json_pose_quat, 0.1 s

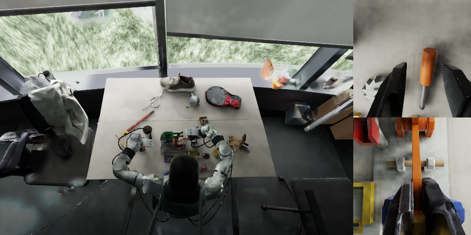R 327 -40 62, -8 60 -80, 99 13 0, 9. L 252 256 25, 2 -7 -100, -100 -6 -2, 36. Camera -92 37 1154, 46 1 -89, 7 -100 2
{"right": {"position": [0.327, -0.040, 0.062], "rotation": [0.240, -0.624, -0.713, -0.210], "gripper": 0.009}, "left": {"position": [0.252, 0.256, 0.025], "rotation": [0.017, 0.726, -0.687, 0.030], "gripper": 0.036}}

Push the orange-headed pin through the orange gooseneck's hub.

{"right": {"gripper": 0.000}, "left": {"position": [0.249, 0.255, 0.016], "rotation": [0.028, 0.726, -0.686, 0.030], "gripper": 0.037}}
